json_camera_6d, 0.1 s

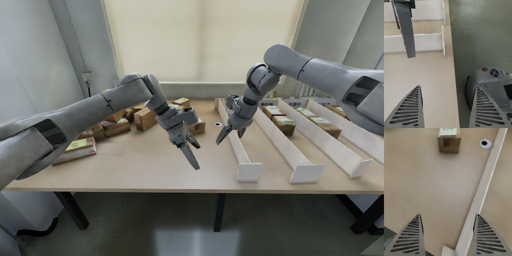R 180 55 754, -14 66 74, 91 -21 36, 119. L 23 119 651, 52 75 41, -6 51 -86, 119. Base. Camera 595, 0 -86 -51
{"right": {"position": [0.180, 0.055, 0.754], "rotation": [-0.397, -0.724, 0.565, 0.907, -0.213, 0.364], "gripper": 0.119}, "left": {"position": [0.023, 0.119, 0.651], "rotation": [0.853, -0.421, -0.309, -0.062, 0.507, -0.860], "gripper": 0.119}, "base": [0.000, 0.000, 0.000]}

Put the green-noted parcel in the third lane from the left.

{"right": {"position": [0.180, 0.055, 0.754], "rotation": [-0.396, -0.724, 0.565, 0.907, -0.212, 0.365], "gripper": 0.119}, "left": {"position": [0.023, 0.119, 0.651], "rotation": [0.853, -0.421, -0.308, -0.061, 0.506, -0.860], "gripper": 0.119}, "base": [0.009, 0.005, -0.001]}
